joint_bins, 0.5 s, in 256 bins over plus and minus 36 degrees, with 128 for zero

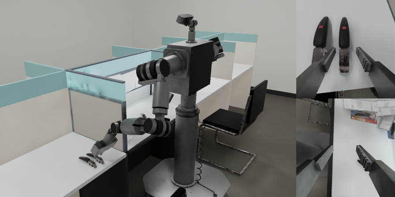R joints 154 -91 -20 104 32 -57 -151, 259 10 170, 20 52 -83, 97 1 24, 43. L joints 107 61 -78 -92 -17 34 -13, 288 581 42, 57 -5 -82, -8 -100 0, 40. Camera -761 1504 906, 55 -76 -34, -81 -59 0

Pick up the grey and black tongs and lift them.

128 128 128 128 128 128 128 143 130 125 126 119 128 134 126 149
